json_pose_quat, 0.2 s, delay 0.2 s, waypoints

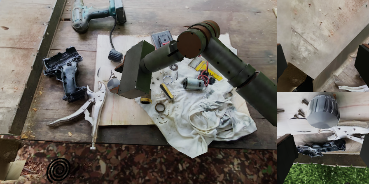R 495 28 90, 15 59 -80, -98 18 -5, 67. L 459 443 165, 28 0 -96, 62 -77 18, 72. Camera 226 -21 599, 40 -3 -91, -4 -100 2
{"right": {"position": [0.495, 0.028, 0.090], "rotation": [0.259, -0.612, 0.724, 0.186], "gripper": 0.067}, "left": {"position": [0.459, 0.443, 0.165], "rotation": [0.050, 0.931, 0.339, 0.131], "gripper": 0.072}}

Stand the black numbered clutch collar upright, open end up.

{"right": {"position": [0.497, 0.026, 0.086], "rotation": [0.261, -0.608, 0.724, 0.195]}, "left": {"position": [0.459, 0.444, 0.164]}}
